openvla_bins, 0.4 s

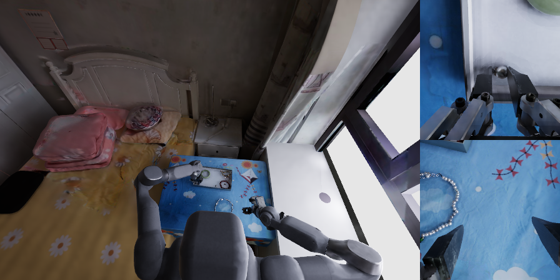R 260 448 1150, -14 21 97, 96 -19 18, 78. L -100 352 1373, 0 56 83, 99 11 -7, 18. Camera 1292, 2 -64 -76

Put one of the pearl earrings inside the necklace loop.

128 128 128 128 128 128 226 129 107 102 128 128 128 46
